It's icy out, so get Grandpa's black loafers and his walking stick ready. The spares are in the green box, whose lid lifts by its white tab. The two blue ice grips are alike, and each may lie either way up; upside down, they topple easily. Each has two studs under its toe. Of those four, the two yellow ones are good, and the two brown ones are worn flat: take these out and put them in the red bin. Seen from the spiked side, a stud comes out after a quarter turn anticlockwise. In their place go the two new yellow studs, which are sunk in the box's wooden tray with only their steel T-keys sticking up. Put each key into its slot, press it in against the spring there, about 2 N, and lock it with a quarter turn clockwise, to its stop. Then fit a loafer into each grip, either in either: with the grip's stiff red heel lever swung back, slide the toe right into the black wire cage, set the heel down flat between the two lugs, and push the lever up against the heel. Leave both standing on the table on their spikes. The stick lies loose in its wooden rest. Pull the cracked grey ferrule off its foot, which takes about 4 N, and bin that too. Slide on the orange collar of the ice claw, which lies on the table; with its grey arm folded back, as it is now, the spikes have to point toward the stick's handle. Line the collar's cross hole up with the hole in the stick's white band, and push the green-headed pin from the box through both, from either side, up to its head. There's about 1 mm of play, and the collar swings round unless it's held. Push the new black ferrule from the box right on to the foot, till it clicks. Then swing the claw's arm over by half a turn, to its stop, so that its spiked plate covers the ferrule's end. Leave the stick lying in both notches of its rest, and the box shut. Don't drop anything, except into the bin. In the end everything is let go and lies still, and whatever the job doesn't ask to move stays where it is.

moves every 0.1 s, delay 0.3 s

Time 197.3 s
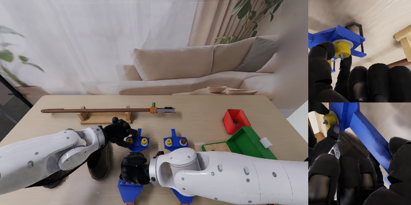C546 R482638294489597521598515484026e594567257 L478634320548584475543503590019e389559247

L498502500500519500490
L498502500500519500490
L498502500500519500490
L498502501500518500490
L498502501499518500490e521504519
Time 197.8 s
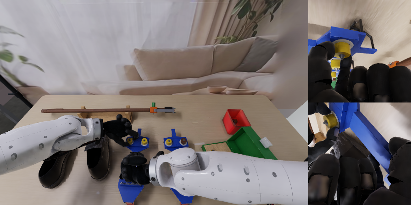C546 R482638294489597521598515484026e594567257 L477634319537584460571502570019e394558254

L498502501499519500490
L498502501500519499490
L498502502500518499490
L498502502499518500490
L498502502499518501490e544491529
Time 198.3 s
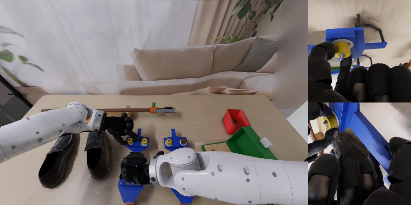C546 R482638294489597521598515484026e594567257 L477634318522583449591500541019e406559264

L498502502500519501490e553493527
L497502501501520501490
L498502501500511501490
L499502502499503501490
L499502501
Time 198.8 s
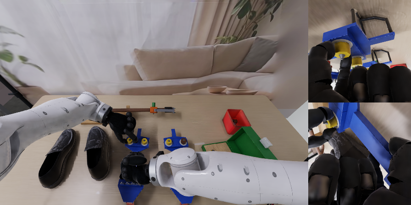C546 R482638294489597521598515484026e594567257 L476634318506583444600499508019e424557274

L499502500
L499502500
L499502500
L499502500
L499502500
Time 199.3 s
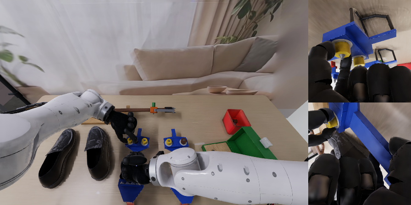C546 R482638294489597521598515483026e594567257 L476634319504583444600500506019e431558276

L499501500500500501521
L499501500500500501521
L499501500500500500515
hold
hold
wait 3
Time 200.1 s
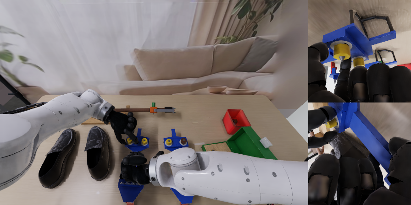C546 R482638294489597521598515484026e594567257 L476635319504583444600500507032e430557276

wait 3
L495487505500498500500
L490474510500495500500
L489470513501495500500
L485470507501492500500
L480471502501488500500
L475469499501487500500e447472479
R500487499 L478465498502486497500e451470475
